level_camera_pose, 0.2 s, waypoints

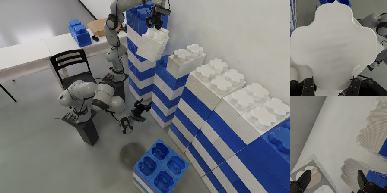R 72 1045 812, 53 -81 23, 83 55 3, 88. L 84 610 1136, -19 88 -43, -87 -35 -34, 54. Camera 1866, 4 77 63, 100 -5 0
R518761453553419523583555503088 L521652534481588457413465466054

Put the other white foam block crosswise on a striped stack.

R518761453554419523583556503088 L528657548484593466405476480015
